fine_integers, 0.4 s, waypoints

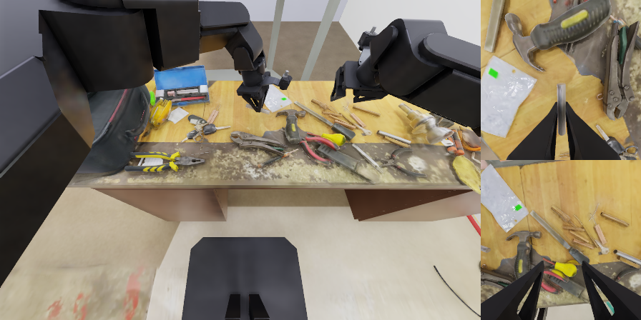R 585 -261 124, 34 -4 -94, -10 -100 1, 59. L 630 -37 49, -12 -25 -96, -90 44 0, 12. Base. Camera 220 25 418, 50 -1 -87, 0 -100 0
58502,-26103,12389,30673,-1512,5446,5919,62952,-3750,4850,15309,-24577,2164,1206,0,0,0

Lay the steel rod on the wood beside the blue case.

58489,-26001,12213,30688,-1481,5381,5872,66889,1240,4655,21840,-20066,2862,0,1,0,6
